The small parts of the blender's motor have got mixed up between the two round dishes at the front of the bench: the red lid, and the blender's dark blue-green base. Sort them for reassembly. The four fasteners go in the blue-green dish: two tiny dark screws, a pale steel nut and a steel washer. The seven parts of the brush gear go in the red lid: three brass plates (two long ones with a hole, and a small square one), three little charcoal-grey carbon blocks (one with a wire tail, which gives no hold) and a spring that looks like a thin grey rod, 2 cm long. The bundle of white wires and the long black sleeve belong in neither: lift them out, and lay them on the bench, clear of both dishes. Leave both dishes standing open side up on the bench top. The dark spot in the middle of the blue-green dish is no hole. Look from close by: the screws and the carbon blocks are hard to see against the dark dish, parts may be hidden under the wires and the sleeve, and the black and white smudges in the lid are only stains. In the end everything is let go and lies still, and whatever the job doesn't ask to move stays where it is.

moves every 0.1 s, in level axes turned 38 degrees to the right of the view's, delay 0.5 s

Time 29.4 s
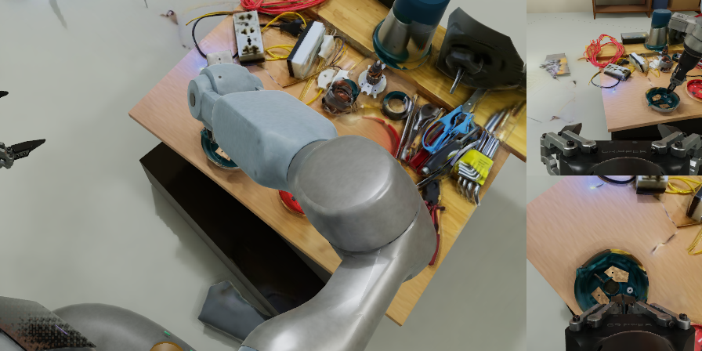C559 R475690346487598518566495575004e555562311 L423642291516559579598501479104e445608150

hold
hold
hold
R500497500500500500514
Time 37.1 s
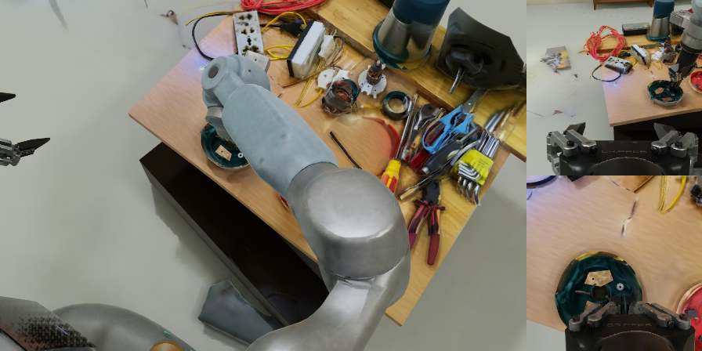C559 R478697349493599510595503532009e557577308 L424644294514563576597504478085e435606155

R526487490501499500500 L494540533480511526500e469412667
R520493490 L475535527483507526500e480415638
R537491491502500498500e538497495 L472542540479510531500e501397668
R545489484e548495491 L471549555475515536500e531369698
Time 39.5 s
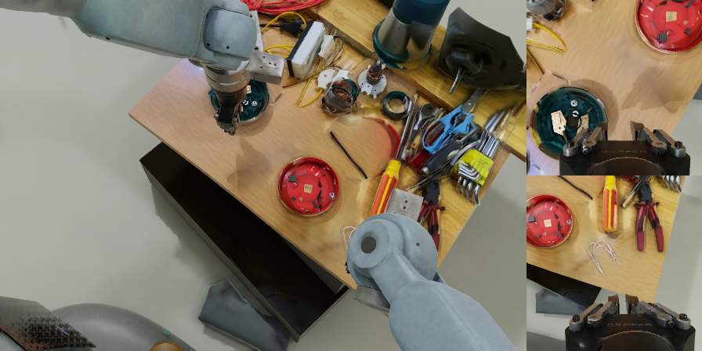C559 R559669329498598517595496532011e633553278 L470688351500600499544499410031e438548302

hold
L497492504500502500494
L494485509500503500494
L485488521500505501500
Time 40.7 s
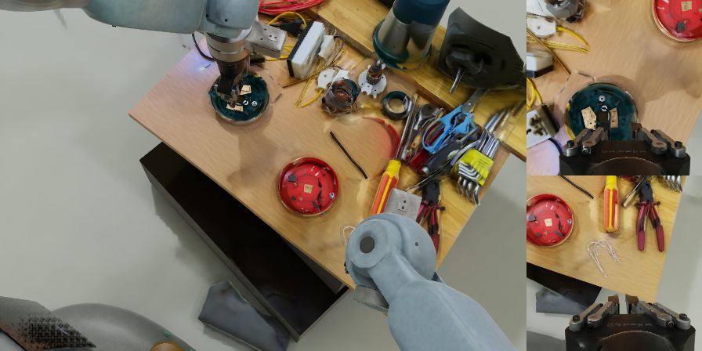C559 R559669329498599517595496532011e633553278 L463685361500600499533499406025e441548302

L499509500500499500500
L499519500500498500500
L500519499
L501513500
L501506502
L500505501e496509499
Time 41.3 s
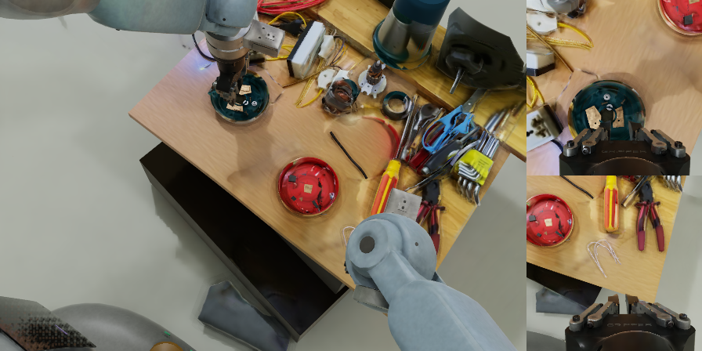C559 R559669329498599517595496532011e633553278 L461688363500600499532499405025e442552303

L501504501e495509498
L501504500
L501503499
L500503498
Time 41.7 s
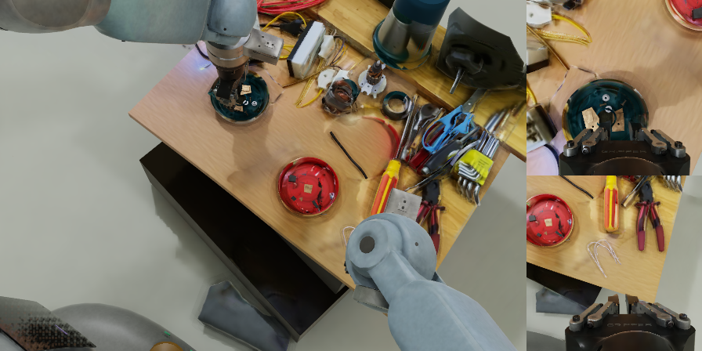C559 R559669329498599517595496532011e633553278 L461694362500600498534499406025e443557303

L500502498
L500502498
L500502498
L500502498
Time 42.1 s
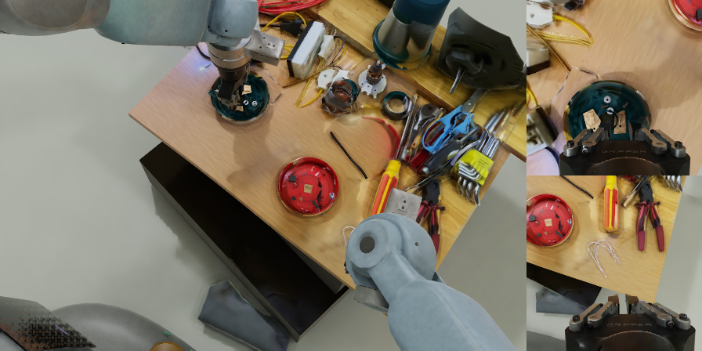C559 R559669329498599517595496532011e633553278 L461695363500600499534499406025e442559302

L500502498
L500502498
L500502498
L500502498
L500502498
L500502498
L500502498
L500502498499500500495
L500501498499500500495
L500501498500500500490
L500501497500500500490
L501501497499500500491
L501501497499500500492
L500501498499500500495
L500501498499500500495
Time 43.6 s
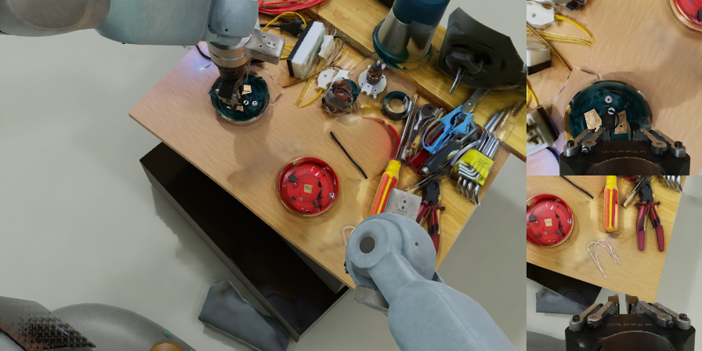C559 R559669329498599517595496532011e633553278 L461695364500600499534499406020e442560302

L500501499500500500505
hold
hold
hold
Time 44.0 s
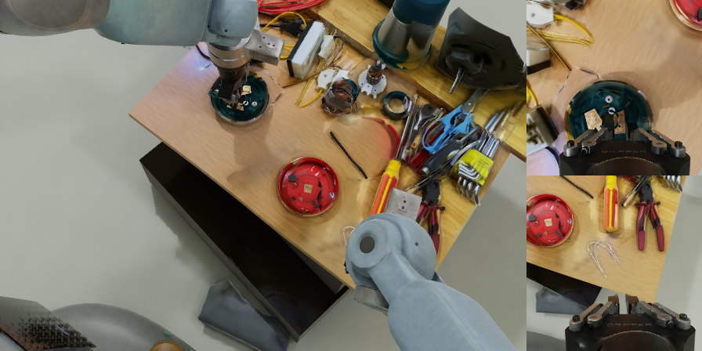C559 R559669329498599517595496532011e633553278 L461695363500600499534499406016e441559302

hold
L500497499
L500494499
L500482500
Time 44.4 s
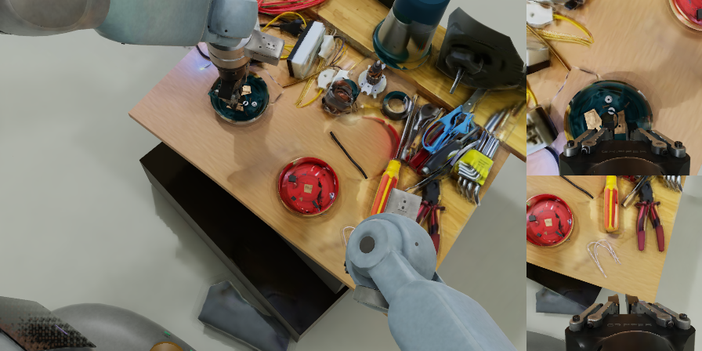C559 R559669329498599517595496532011e633553278 L461695363500600499534499406016e441559302

L499471504
L516469505502489500500
L534475500502478499500
L555486494503472497500e514486503
L562492493504467497500
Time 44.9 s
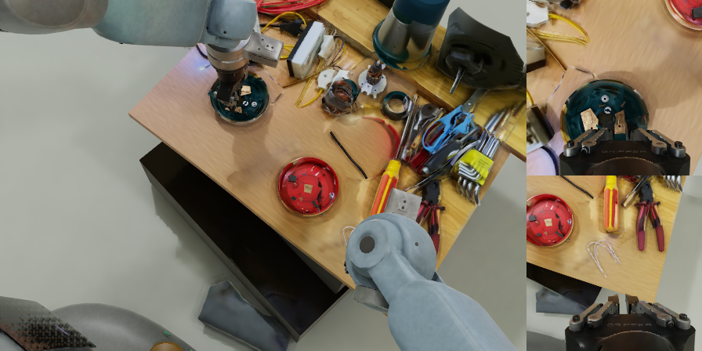C559 R559669329498599517595496532011e633553278 L461694361500600498534498406016e441558302

L563496491503466499500
L563496491502463499500e536495504
L567496490502460498500e521509502
L572496488502460496500
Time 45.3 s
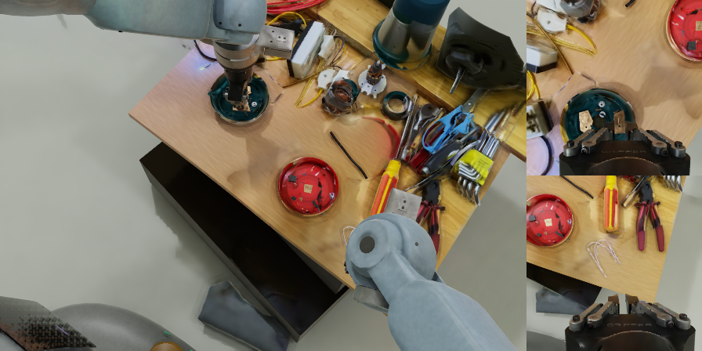C559 R559669329498599517595496532011e633553278 L470686361501600500554499416016e441551302

L567501487501465495500
L556504491501472496500e495551498
L538510497501477496500e491553496
L529514497500482495500
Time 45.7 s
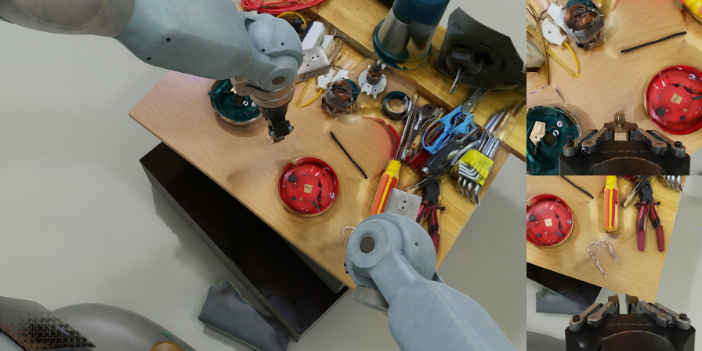C559 R559669329498599517595496532011e633553278 L494685358504600505587500450016e452549304

L512515502501491498500
L504515504501497499500e499528494
L499511506e494528493
L499508503
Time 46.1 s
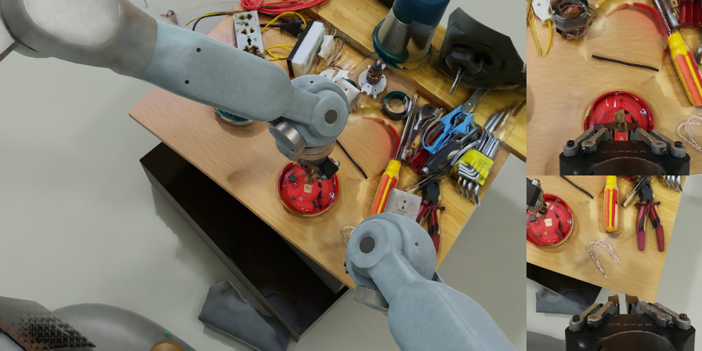C559 R559669329498599517595496532011e633553278 L518687353504599509600496494016e455561304

L500502505
L499500504e499505498
L500497504
L499497504
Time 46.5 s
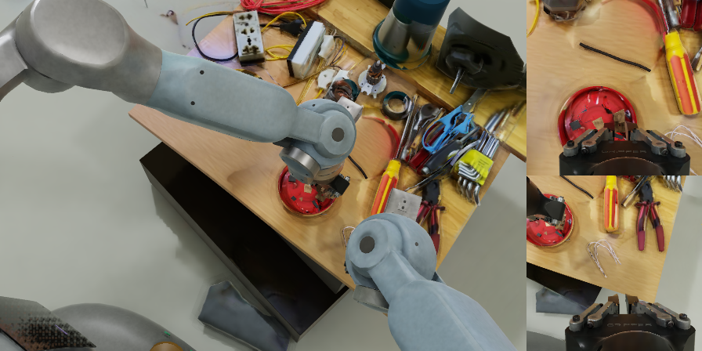C559 R559669329498599517595496532011e633553278 L524693352506599510600494505016e455573302

L498497505
L498497505
L499498504
L499498503
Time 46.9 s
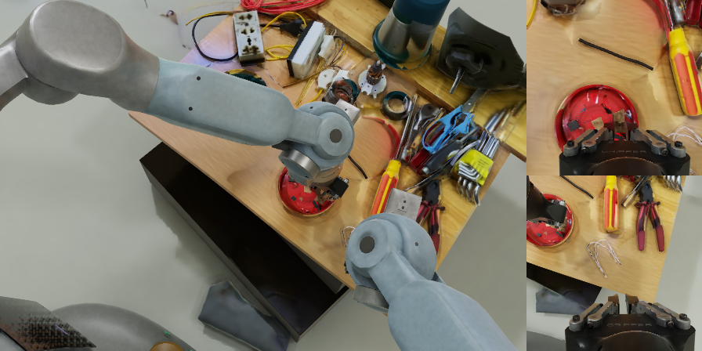C559 R559669329498599517595496532011e633553278 L524695352507599510600493506016e454578301

L499499502
L499499502
hold
hold
hold
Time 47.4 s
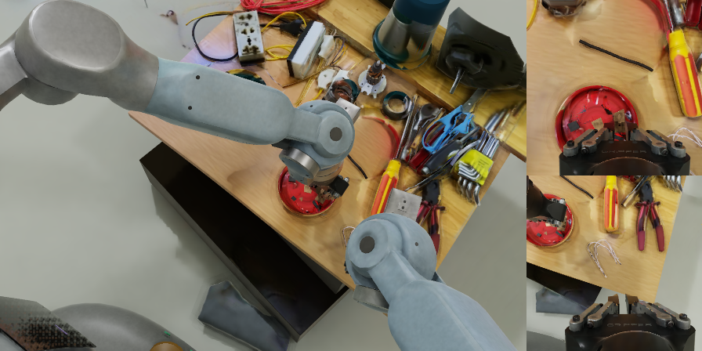C559 R559669329498599517595496532011e633553278 L524695353507599510600493506016e454578301

hold
L500497500500500500514
L500494500500500500506
L501489499e491508497
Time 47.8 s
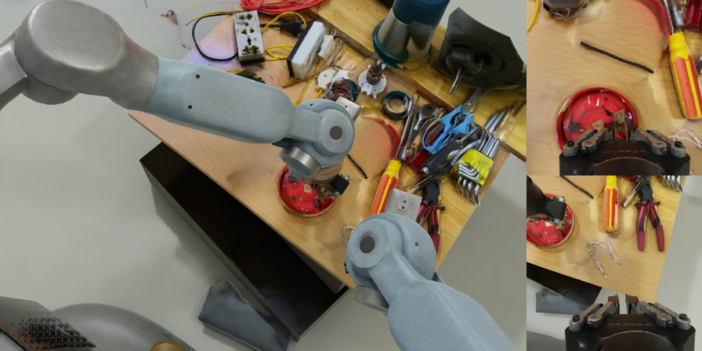C559 R559669329498599517595496532011e633553278 L524695353507599511600493506016e454578301

L502486498e488512495
L492481498498506500500
L478477501498513501500
L457482511499517502500e467491497
L446493512499520503500e471477500
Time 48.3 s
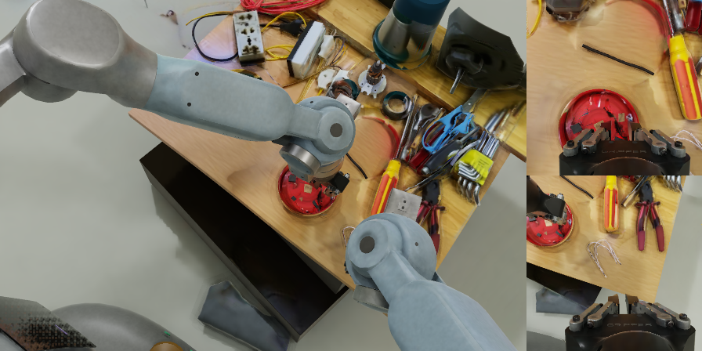C559 R559669329498599517595496532011e633553278 L523693354506599511600494506023e453577301

L443501509497519502500
L438499512498520504500
L423496519500522506500e541421509
L408495523500523508500e526450502
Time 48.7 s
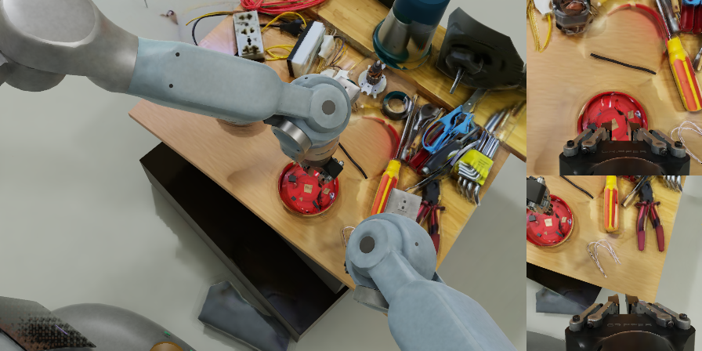C559 R559669329498599517595496532011e633553278 L516685355505599509600495493022e446574301

L408495522499523507500e503478499
L421497517499521505500
L440502512498517503500
L451505509498515502500
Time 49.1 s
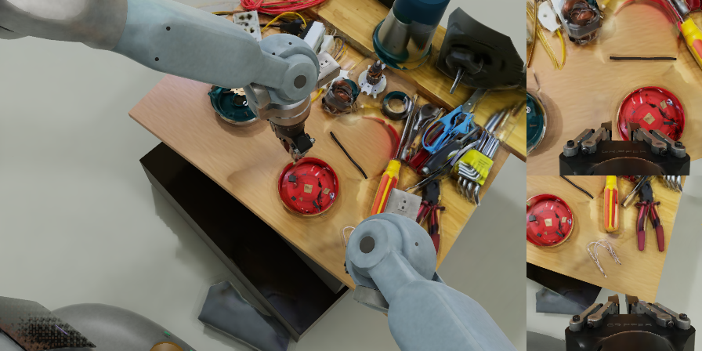C559 R559669329498599517595496532011e633553278 L500685357508600503594493467022e445556303

L465510507499511501500e490517499
L472513505499508501500e491519499
L490510501499504499500
L498504500
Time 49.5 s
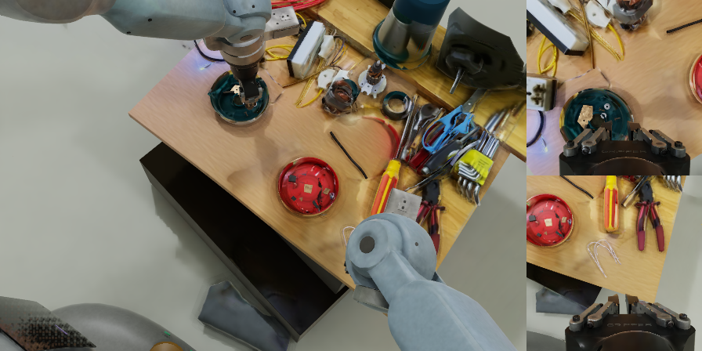C559 R559669329498599517595496532011e633553278 L467684364502600501579499439022e448546303

hold
hold
hold
L500509498500497500495
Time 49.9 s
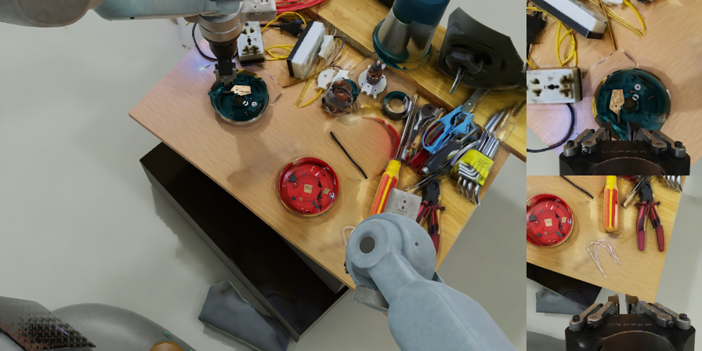C559 R559669329498599517595496532011e633553278 L454687367500600499568499427022e445551303

L500518497500494500495
L500518496499496500491
L500513498499499500493
L501507501
L501506499
L500505498
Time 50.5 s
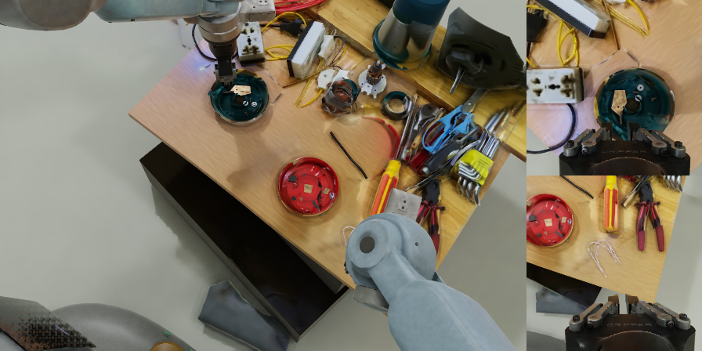C559 R559669329498599517595496532011e633553278 L454689367500600499570499429020e445554303

L500504499
L501503500
L501502499
hold
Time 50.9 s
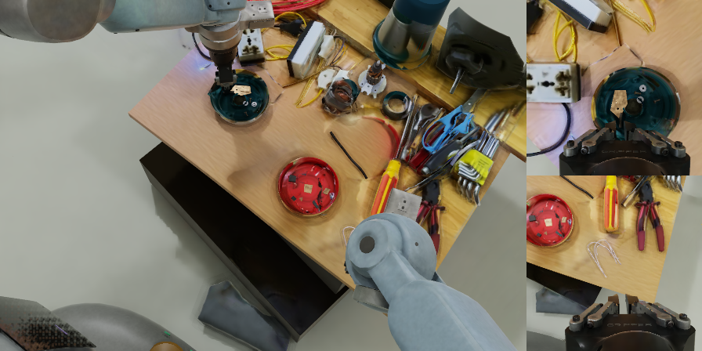C559 R559669329498599517595496532011e633553278 L454694367501600499572499431012e445558303

hold
hold
L500501499500500500495
L500502499500500500495
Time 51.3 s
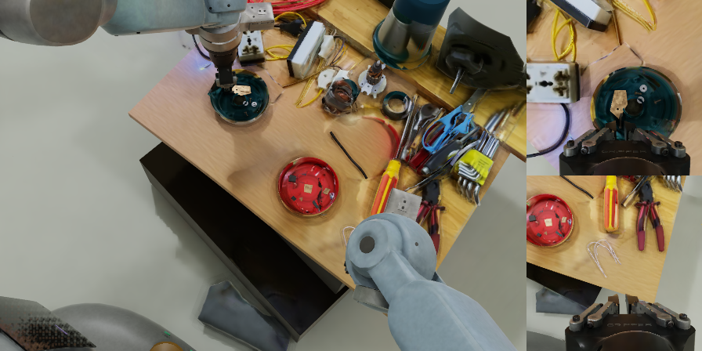C559 R559669329498599517595496532011e633553278 L454695366500600499572499431012e446559303

L500502500500500500495
L500501500500500500495
hold
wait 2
L500497500
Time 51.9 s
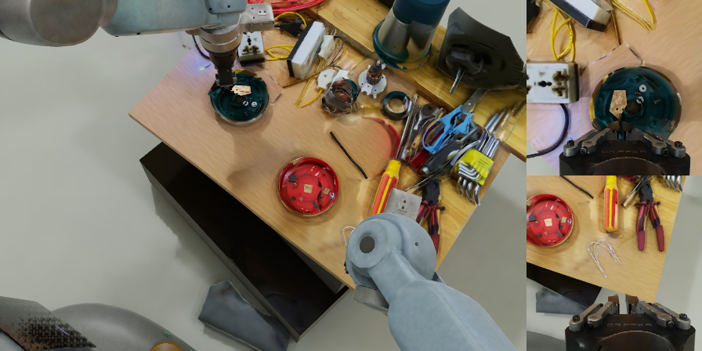C559 R559669329498599517595496532011e633553278 L454695366500600499572499431005e446560303

L500494500500500500505
L500482501
L499472501
L514472496
L530479489501500500500
L550490479501501499500
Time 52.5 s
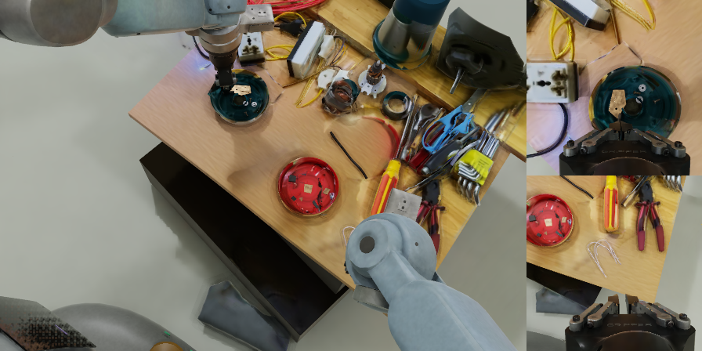C559 R559669329498599517595496532011e633553278 L454695366501600498572498430003e446559303

L557496475501501498500
L561499472e505492500
L560499473501501499500e506497500
L563499474
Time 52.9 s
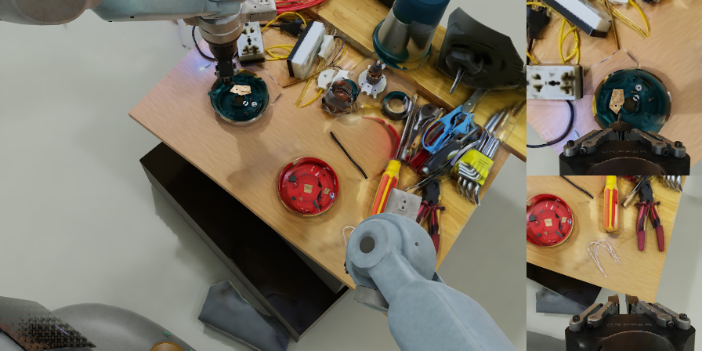C559 R559669329498599517595496532011e633553278 L456686366500600500572500431003e445550303

L562499473501501498500
L554502478
L546506480501501499500e510512502
L532512486e505518502
